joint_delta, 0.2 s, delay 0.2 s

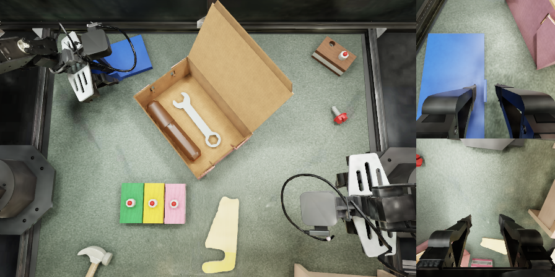R joints 6 -24 38 -2 77 3, -18 -247 166, 1 1 -100, -99 -10 -1, 43. L joints 62 0 47 -52 27 88, 276 244 41, 18 -50 -85, -94 -35 0, 23. Camera -1 2 712, 18 1 -98, 1 -100 0

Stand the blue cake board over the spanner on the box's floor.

R500500500500500500499 L502499498504505500477
